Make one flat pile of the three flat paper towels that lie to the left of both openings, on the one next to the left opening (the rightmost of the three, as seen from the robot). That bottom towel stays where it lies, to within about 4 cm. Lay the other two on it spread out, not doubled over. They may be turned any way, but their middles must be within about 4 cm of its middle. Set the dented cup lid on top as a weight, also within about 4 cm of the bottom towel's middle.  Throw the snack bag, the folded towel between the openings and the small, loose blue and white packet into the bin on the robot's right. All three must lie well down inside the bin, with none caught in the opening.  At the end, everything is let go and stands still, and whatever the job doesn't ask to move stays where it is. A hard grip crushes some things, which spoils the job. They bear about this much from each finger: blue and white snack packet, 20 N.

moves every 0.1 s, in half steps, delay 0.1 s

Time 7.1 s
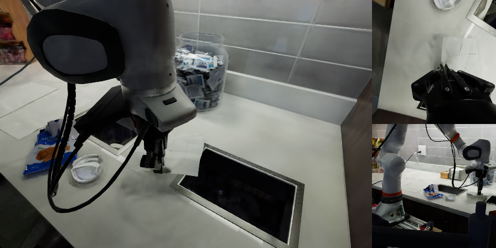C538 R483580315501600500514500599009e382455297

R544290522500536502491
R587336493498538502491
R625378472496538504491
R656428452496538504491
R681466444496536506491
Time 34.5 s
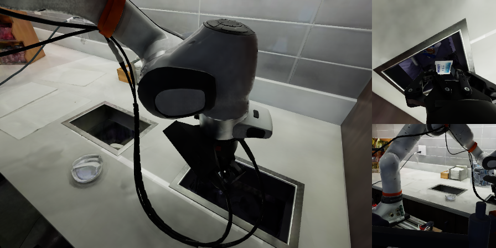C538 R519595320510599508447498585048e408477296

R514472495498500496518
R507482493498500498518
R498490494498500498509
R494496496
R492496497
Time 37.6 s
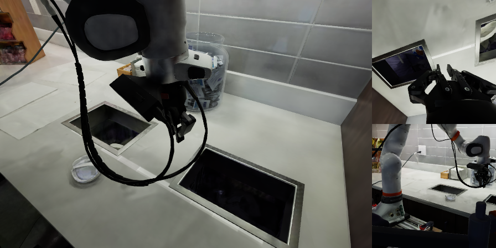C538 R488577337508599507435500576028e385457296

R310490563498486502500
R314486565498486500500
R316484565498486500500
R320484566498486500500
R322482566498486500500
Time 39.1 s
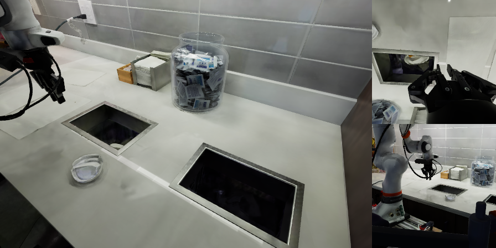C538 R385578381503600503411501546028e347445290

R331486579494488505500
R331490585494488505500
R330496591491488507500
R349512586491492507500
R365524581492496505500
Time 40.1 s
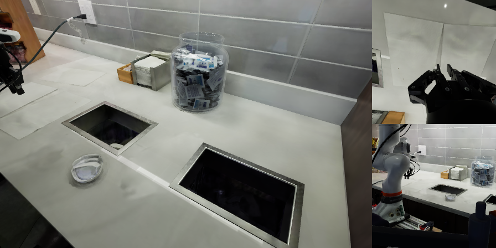C538 R336583401500600501405500532028e347448304

R496494524498506502500
R498492522
R498492522
R499494516
R499498508
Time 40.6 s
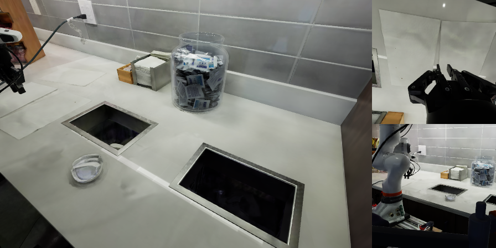C538 R335582403500600501406499533028e347449306

hold
hold
hold
hold
hold
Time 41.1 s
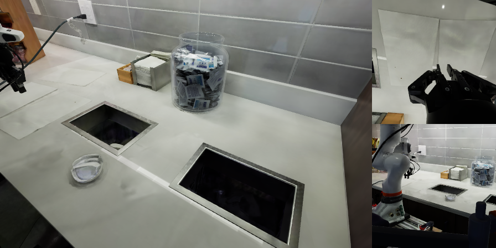C538 R335583404499600500406500534028e348450308

hold
hold
hold
R502524500500498498500
R502550500500494498500
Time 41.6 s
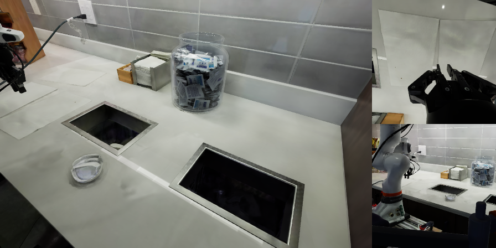C538 R335583404500600499406500534028e348450308

R500566502
R498576506
R497570508504498504500
R497562510506498504500
R497542510506500502500
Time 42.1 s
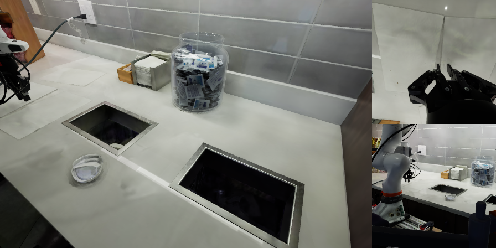C538 R336592403501600497405502531028e351452314

R495526510
R495512510506500500472
R495508510506500500472
R495508508506500500474
R498510506504500500484
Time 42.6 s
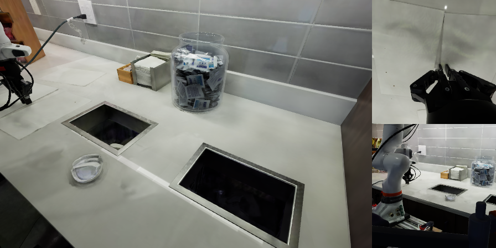C538 R336595404500600498405501531012e352454317

R494510504504500502491
R494508502502500502491
R494508500502500502491
R494508500
R494508498
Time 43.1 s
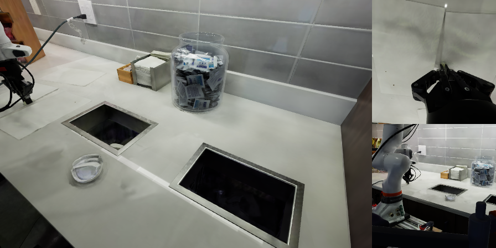C538 R336595404501600499405501531009e352454316

R494508498
R494506498
R494506498
R494506498
R494508498
R494508498
R494508498
R494508498
R494506498
R494508498
R494508498
R494506498
R494506498
R494506498
R494506498
R494478498
R494450498
R494396498
R496344496
R501304490
R503282484
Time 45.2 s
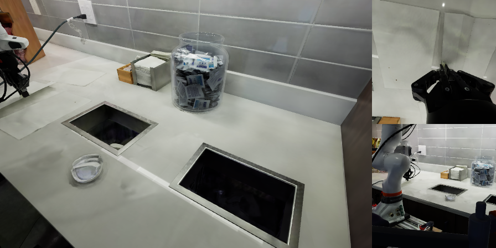C538 R335582407499600501406499534009e348451309

R506280476
R506288472
R531348458496512502491
R558406449496526504491
R588480435494524504491
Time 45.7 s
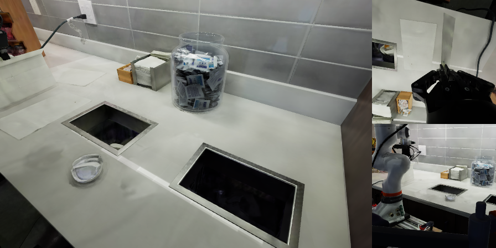C538 R337550406502600503407501537009e342445292

R602532426494516504491
R605564420494506504491
R603574422
R602576426
R600574428
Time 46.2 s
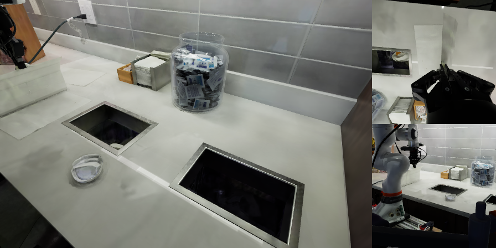C538 R357558396501600499411502546009e342444288

R594580433
R587590441
R572600452
R564608459
R547600470500494502491
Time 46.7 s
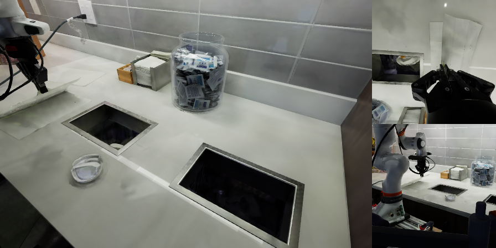C538 R374575386501600500412501547009e346445290

R536592479500494502491
R527574486
R521562492
R516538495
R512518495
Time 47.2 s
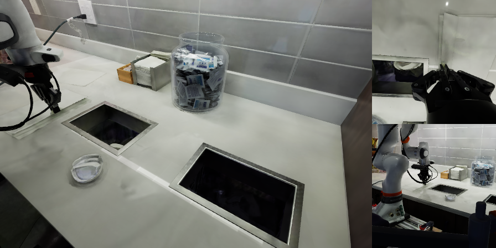C538 R379591382500600500411500546009e353447299

R510502497
R510494497
R510492497500496500519
R510492497500496500519
R508492497500496500519
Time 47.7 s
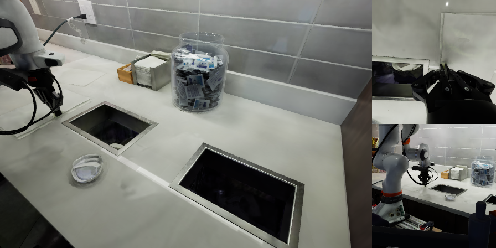C538 R380594382500600500411500546017e355448301

R506492498500496500511
R500492500
R498492502
R496494500
R498496500
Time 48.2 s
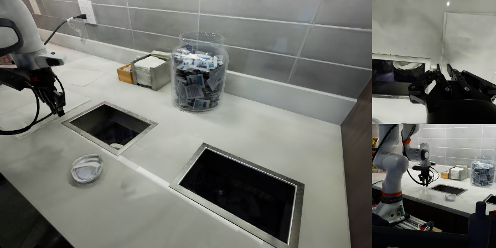C538 R381593382500600501410500544028e355448301

hold
R498500496
R498500496
R498500496
hold
hold
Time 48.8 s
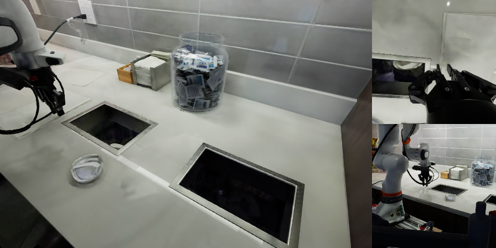C538 R381593382500600500410500544028e354448301

hold
hold
hold
R493478513500510500500
R486458525500518500500
R465440563500542500500
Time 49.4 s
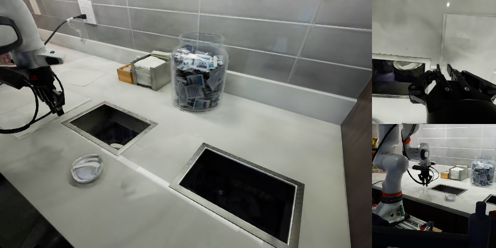C538 R381592382500600500411500545028e354447300

R444430596500560500500
R419446630500576500500
R405470653500586500500
R402498667500592500500
R406522675498592502500
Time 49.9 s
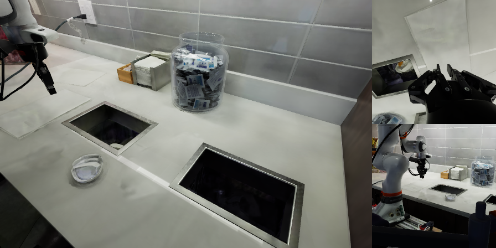C538 R368577403501600502440499580028e352449304

R409536681496592502500
R413542684496592502500
R419542682496590502500
R424542676496586500500
R435542655494576500500
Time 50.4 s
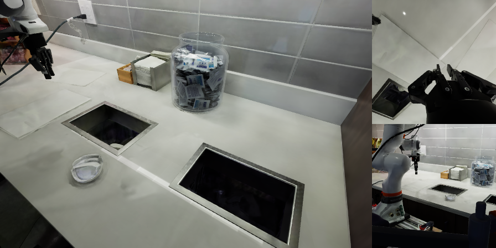C538 R351577430499600502486498599028e354457321

R445542638494566498500
R459540609496550496500
R471540586496538496500
R483538557496524494500
R493534536496516494500
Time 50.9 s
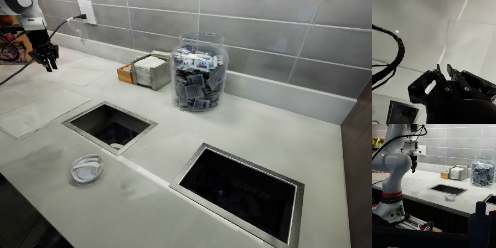C538 R342578449497600501520500598028e351469336

R498534522498510494500
R499532514498506494500
R499532510498504494500
R497532508498504494500
R497530508
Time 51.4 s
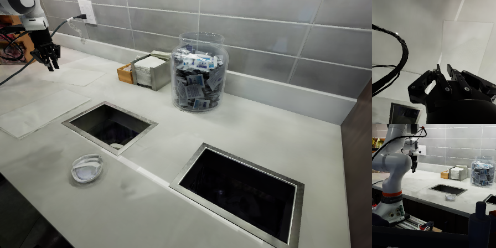C538 R342579452498600500524500597028e351472339

R497522508
R500510506
R502500506
R502494502
R502494500
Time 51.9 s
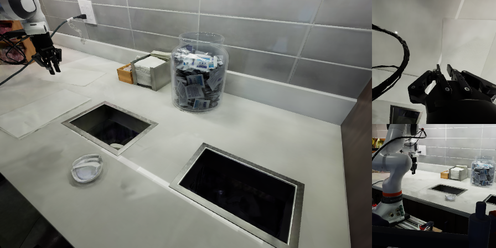C538 R341583453500600499525501597028e350474341

R500496498
R500498496
R500498496
R500498496
R500498496
R500498496
R500498496
R500524502
R499550508
R499566510
R499578514
R499574512
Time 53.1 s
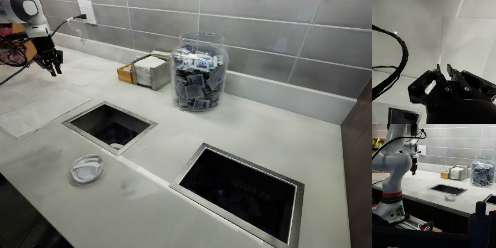C538 R341588453500600499526501597028e350476343

R499566512
R497544512
R497526512
R497512512502498500472
R497510512502498500472
